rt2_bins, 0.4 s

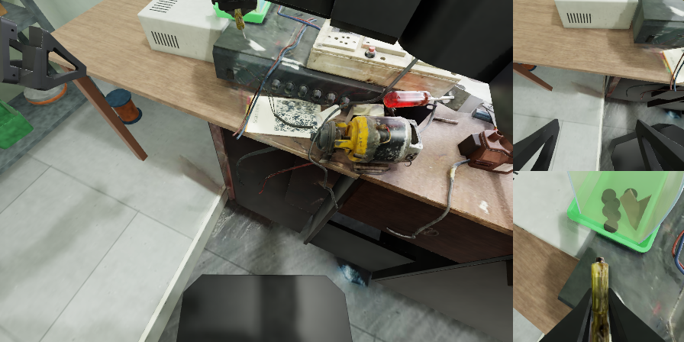R 742 70 162, 55 10 -83, 19 -98 1, 16. L 511 320 201, 64 -20 -74, -30 -95 0, 79. Base. Camera 217 26 410, 49 1 -87, 1 -100 0

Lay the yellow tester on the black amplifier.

0 141 132 112 128 129 121 231 128 128 128 128 128 128 52 128 128 128
